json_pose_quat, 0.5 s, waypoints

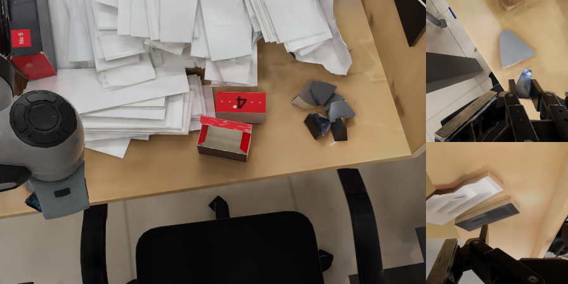R 353 -506 403, 51 -1 -86, -1 100 -2, 87. L 236 277 65, 6 30 -95, 84 -53 -12, 23. Camera 6 -11 861, 32 0 -95, -13 -99 -5
{"right": {"position": [0.353, -0.506, 0.403], "rotation": [0.263, -0.008, 0.965, -0.006], "gripper": 0.087}, "left": {"position": [0.236, 0.277, 0.065], "rotation": [0.122, -0.870, -0.468, -0.097], "gripper": 0.023}}

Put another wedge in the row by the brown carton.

{"left": {"position": [0.236, 0.271, 0.068], "rotation": [0.152, -0.746, -0.646, -0.057], "gripper": 0.000}}
